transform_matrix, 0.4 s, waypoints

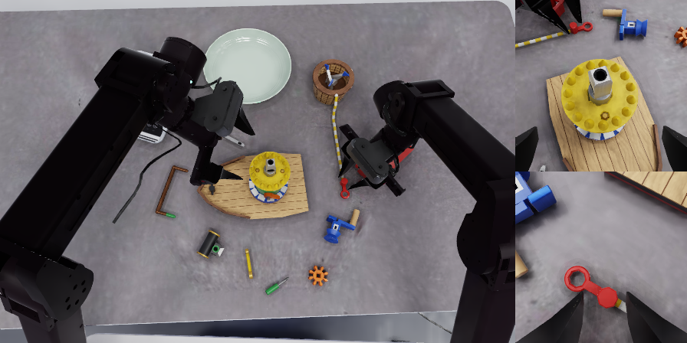R 375 -177 17, -28 41 -87, 82 57 0, 30. L 376 39 162, -15 -63 -76, -97 24 0, 84. Camera 148 13 748, 32 0 -95, 0 -100 0
right matrix: -0.494 0.822 -0.282 0.375 0.711 0.569 0.414 -0.177 0.501 0.004 -0.865 0.017; gripper: 0.030
left matrix: -0.184 -0.971 -0.155 0.376 -0.739 0.240 -0.630 0.039 0.648 -0.002 -0.761 0.162; gripper: 0.084

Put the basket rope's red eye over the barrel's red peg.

right matrix: -0.488 0.827 -0.279 0.374 0.709 0.562 0.425 -0.174 0.509 0.010 -0.861 0.017; gripper: 0.029
left matrix: -0.183 -0.971 -0.155 0.376 -0.739 0.240 -0.629 0.039 0.648 -0.001 -0.761 0.162
